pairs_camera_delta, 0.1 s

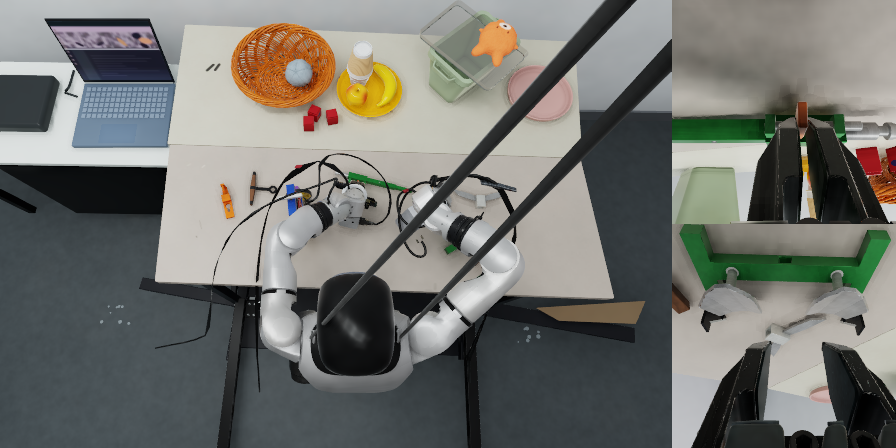R 251 -36 995, 43 2 90, -50 -82 26, 31. L 56 -100 1111, 11 -35 93, -97 -24 2, 5. Camera 1046, 1 -31 -95

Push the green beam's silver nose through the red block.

R: position x=-18 y=-8 z=-33 rotation rx=-3.8 ry=-5.5 rz=+10.1 grip=+41 | L: position x=+0 y=+2 z=-57 rotation rx=+2.2 ry=-2.8 rz=+8.4 grip=-5
